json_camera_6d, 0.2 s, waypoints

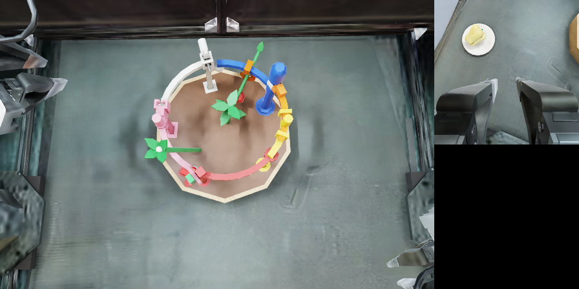R 259 182 473, -45 38 81, -39 -90 21, 21. L -225 -96 448, 51 -24 82, -65 -73 19, 37. Camera 718, -1 -22 -98
{"right": {"position": [0.259, 0.182, 0.473], "rotation": [-0.808, 0.218, -0.548, -0.385, -0.898, 0.210], "gripper": 0.021}, "left": {"position": [-0.225, -0.096, 0.448], "rotation": [-0.559, 0.634, 0.535, -0.652, -0.734, 0.189], "gripper": 0.037}}

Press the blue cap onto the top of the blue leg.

{"right": {"position": [0.259, 0.182, 0.474], "rotation": [-0.808, 0.218, -0.548, -0.385, -0.899, 0.210], "gripper": 0.022}, "left": {"position": [-0.234, -0.093, 0.464], "rotation": [-0.571, 0.654, 0.496, -0.667, -0.722, 0.185], "gripper": 0.038}}
